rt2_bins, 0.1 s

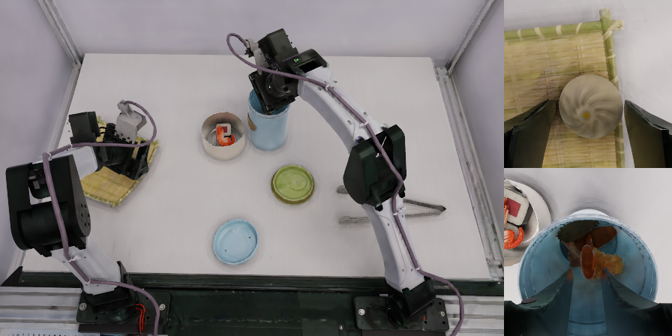R 474 -13 133, 46 28 -84, 52 -85 0, 26. L 370 335 35, 61 -35 -72, -49 -87 1, 67. Camera -175 13 945, 50 2 -87, 2 -100 0

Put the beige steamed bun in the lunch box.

0 128 129 129 128 128 128 168 128 129 128 128 128 128 73
